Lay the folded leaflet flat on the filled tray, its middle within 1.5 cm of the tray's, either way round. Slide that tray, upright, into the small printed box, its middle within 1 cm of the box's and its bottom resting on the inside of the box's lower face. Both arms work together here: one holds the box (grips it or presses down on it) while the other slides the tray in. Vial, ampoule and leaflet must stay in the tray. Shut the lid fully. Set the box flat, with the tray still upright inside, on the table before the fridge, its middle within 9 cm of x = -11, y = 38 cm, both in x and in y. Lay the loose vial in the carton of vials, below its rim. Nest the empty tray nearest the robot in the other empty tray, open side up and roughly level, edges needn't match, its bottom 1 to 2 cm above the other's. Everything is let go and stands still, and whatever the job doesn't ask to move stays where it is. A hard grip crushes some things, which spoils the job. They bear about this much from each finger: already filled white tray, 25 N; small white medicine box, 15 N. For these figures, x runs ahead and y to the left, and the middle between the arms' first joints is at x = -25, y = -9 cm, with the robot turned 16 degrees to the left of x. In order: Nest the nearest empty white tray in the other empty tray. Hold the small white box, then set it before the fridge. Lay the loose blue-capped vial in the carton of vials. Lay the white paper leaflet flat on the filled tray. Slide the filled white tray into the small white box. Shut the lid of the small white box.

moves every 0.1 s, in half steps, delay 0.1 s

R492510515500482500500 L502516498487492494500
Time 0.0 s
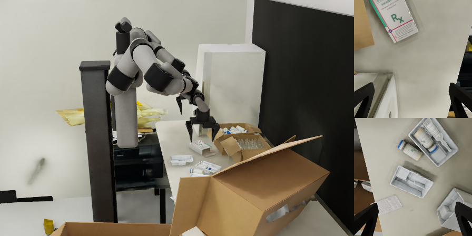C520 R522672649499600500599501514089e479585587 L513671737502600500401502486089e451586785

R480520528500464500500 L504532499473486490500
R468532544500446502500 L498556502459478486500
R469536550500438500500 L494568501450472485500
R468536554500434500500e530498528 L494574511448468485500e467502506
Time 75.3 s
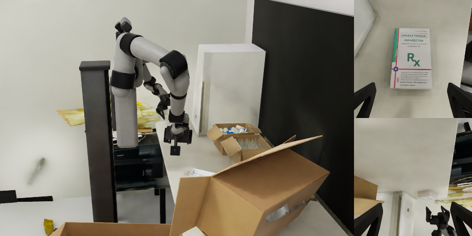C520 R498688682510576564401501514078e491578604 L488699795530569434410499457085e438599790

done
